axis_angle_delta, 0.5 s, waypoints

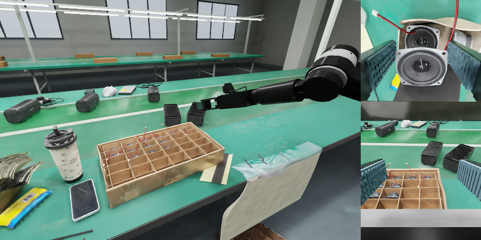R 685 -102 278, 80 45 -40, 48 -88 -1, 82. L 450 692 112, -2 -14 -99, 95 30 -6, 62. Base. Camera 97 0 495, 90 0 -43, 0 -100 1

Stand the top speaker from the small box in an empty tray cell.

right position: 0.0 0.0 0.0; rotation: 0.52 -0.81 -0.26 0.1; gripper: 8.4
left position: 3.0 -5.2 10.8; rotation: 0.75 -0.28 -0.60 31.4; gripper: 2.1
base: 0.0 0.0 0.0
